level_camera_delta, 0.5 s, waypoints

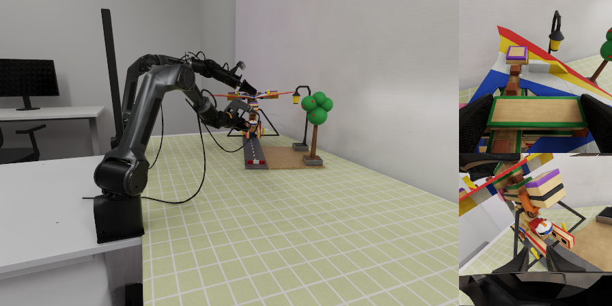R 50 178 1069, 47 18 86, 77 39 -50, 24. L 106 56 1175, 89 45 -4, -4 -2 -100, 95. Camera 319, 0 28 96, 100 -1 0

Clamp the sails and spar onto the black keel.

R500500500500500500499 L500502499500500500460
